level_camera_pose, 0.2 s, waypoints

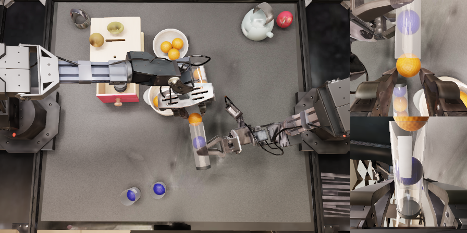R 74 850 54, -97 11 -21, 7 99 16, 41. L 58 841 160, 30 93 -22, -95 27 -14, 36. Camera 943, 0 98 18, 100 0 0
R519713264403511479507599516041 L514710290530593478405527486036

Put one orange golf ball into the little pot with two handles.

R519712262403510477506598516000 L514711290529593478405527487000
